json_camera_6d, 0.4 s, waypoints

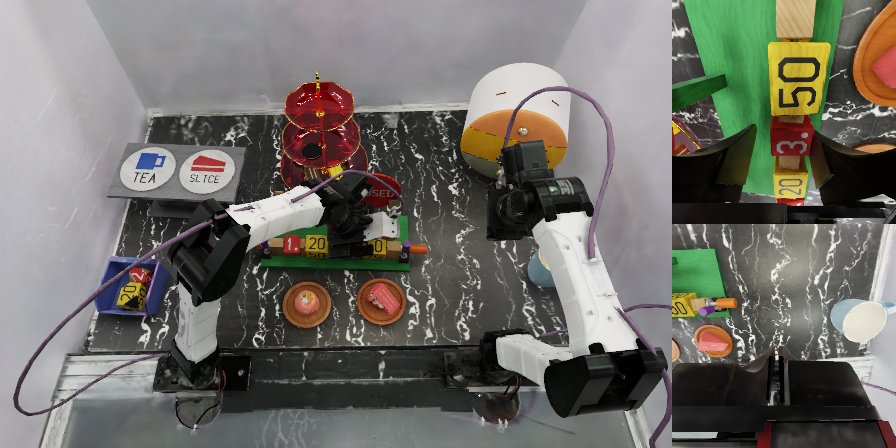R 310 16 840, 7 7 100, 100 7 -7, 5. L 28 47 1013, 39 39 83, -2 91 -41, 61. Camera 940, -2 -51 -86
{"right": {"position": [0.310, 0.016, 0.840], "rotation": [0.072, -0.996, 0.060, 0.995, 0.068, -0.071], "gripper": 0.005}, "left": {"position": [0.028, 0.047, 1.013], "rotation": [0.919, -0.143, -0.368, -0.024, 0.910, -0.413], "gripper": 0.061}}

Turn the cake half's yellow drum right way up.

{"right": {"position": [0.310, 0.016, 0.840], "rotation": [0.071, -0.996, 0.061, 0.995, 0.067, -0.071], "gripper": 0.004}, "left": {"position": [0.028, 0.043, 0.980], "rotation": [0.914, -0.162, -0.373, -0.015, 0.902, -0.431], "gripper": 0.080}}
